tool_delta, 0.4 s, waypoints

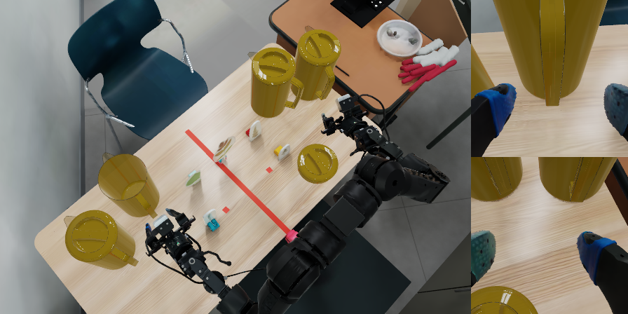R 321 1213 635, -34 58 74, 90 -2 43, 57. L -230 1191 270, -59 39 70, 77 1 64, 63. Camera 1415, 0 93 36, 100 0 0

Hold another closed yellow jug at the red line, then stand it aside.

R574550515494534506501 L500500500500500500501
